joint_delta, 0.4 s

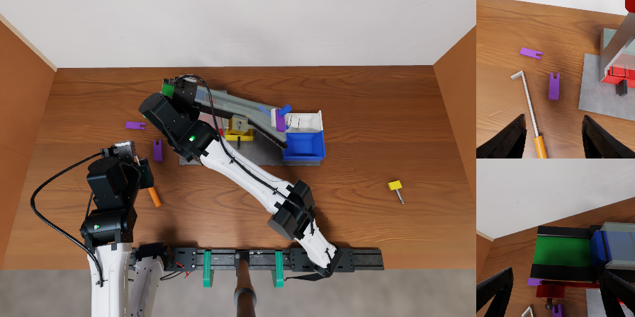R joints 54 128 129 -35 31 52, 428 193 288, 84 26 -48, 1 -89 -46, 75. L joints 10 46 46 -41 -1 0, 261 294 239, 75 14 -64, 18 -98 -1, 48. Camera 49 9 891, 32 1 -95, 0 -100 -1

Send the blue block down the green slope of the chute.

R522446439516537518505 L500500500500500500499
